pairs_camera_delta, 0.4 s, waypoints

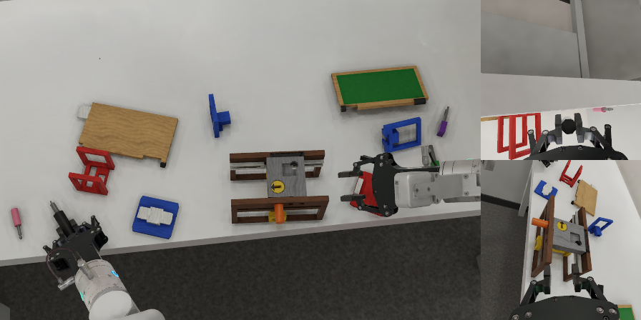R 163 38 995, -85 6 52, -11 -99 -5, 28. L -272 115 1079, -46 -40 79, -82 53 -22, 17. Camera 1060, 0 -39 -92

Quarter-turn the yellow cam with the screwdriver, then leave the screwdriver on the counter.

R: position x=+0 y=+0 z=+0 grip=+1 | L: position x=-2 y=+3 z=+3 rotation rx=-0.1 ry=+0.0 rz=-0.6 grip=-17
